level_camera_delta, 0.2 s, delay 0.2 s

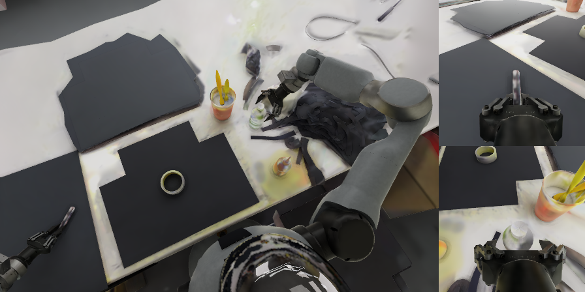R 180 947 524, -50 85 -18, -34 0 94, 92. L -639 1032 51, 27 64 72, 94 0 -35, 18. Camera 1056, 0 93 36, 100 0 0

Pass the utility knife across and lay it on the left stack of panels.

R495509498500500500499 L499504500500500500482
